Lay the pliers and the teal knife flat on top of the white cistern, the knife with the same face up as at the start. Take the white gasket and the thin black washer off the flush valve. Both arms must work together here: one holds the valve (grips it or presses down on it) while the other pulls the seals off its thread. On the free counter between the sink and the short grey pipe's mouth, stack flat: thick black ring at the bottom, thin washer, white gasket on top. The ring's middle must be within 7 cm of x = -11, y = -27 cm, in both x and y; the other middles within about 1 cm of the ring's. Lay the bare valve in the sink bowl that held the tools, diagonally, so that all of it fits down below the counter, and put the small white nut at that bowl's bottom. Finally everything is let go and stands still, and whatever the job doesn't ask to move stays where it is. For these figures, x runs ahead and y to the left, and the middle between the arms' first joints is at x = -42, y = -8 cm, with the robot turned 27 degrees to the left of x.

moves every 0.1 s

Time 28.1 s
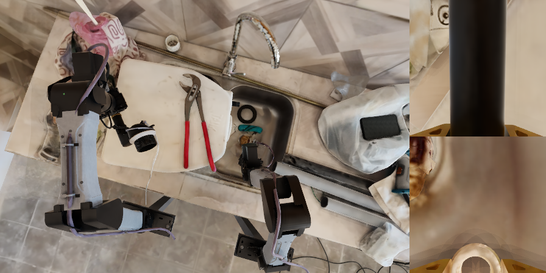C582 R553751258516594530591498458026 L427662294480596518589510544027

R498498513503500502500
R497498513503499501500
R497499510503499501490
R498500505501499501504
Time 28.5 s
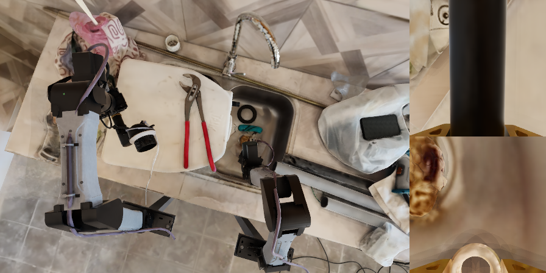C582 R553751261515593533591500458026 L427662294480596518589510544027

hold
hold
R500500500500500500490
hold
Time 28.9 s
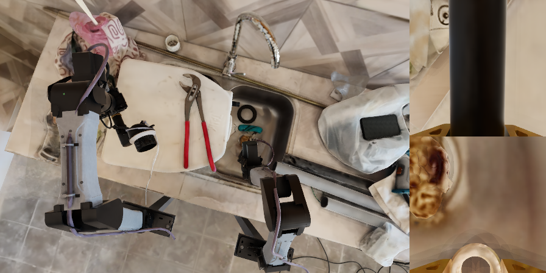C582 R553751261515593533591500459026 L427662294480596518589510544027

R501500499499500500504
R501500499499500500521
R501500499500500500521
R500500500500500500512
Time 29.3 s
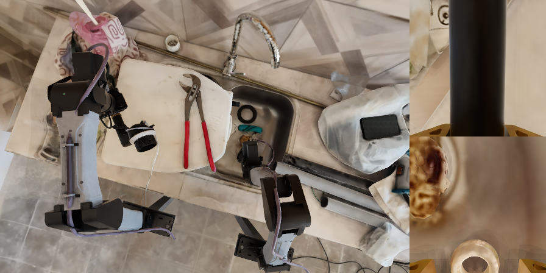C582 R553751261515593533591500459046 L427662294480596518589510544027

hold
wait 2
R499493500
R499485500
R499473509500503500500
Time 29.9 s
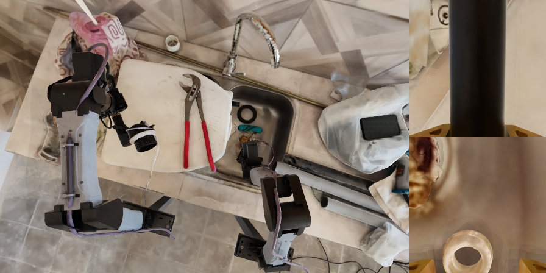C582 R553751258515595528591497459046 L427662294480596518589510544027

R498459522503505501500
R499456549507508501500
R501460565508511501500
R504470570507513501500
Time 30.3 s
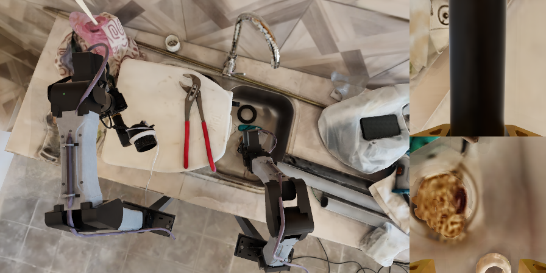C582 R552740272515595527589499454046 L427662294480596518589510544027

R508483566504513501500
R509496554501512500500
R509500549500511499500
R507499543501509499500
